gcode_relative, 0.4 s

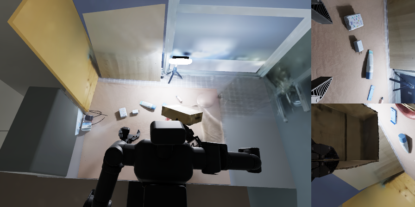R 311 -96 272, 85 52 2, -44 70 57, 4. L 275 234 101, 81 -9 -57, -12 -99 -1, 108. Camera -142 39 1366, 45 2 -89, 6 -100 1

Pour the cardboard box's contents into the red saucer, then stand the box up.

T1 G91 G1 X14.4 Y-52.2 Z-4.7 A18.9 B11.9 C-7.0 S0.0
